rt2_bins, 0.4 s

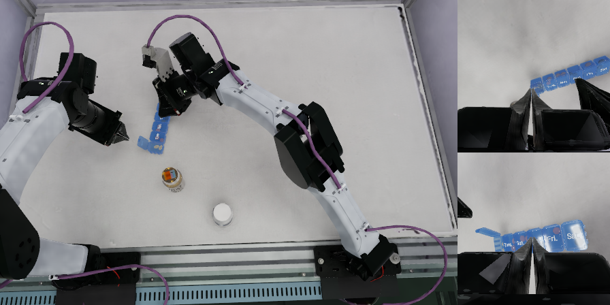R 382 163 39, -2 82 -58, 82 -31 -48, 0. L 304 248 74, 16 -2 -99, 86 -49 15, 0. Camera 30 1 795, 30 -1 -95, -3 -100 0

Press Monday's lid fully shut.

0 128 128 128 128 128 128 255 128 126 116 128 128 128 255
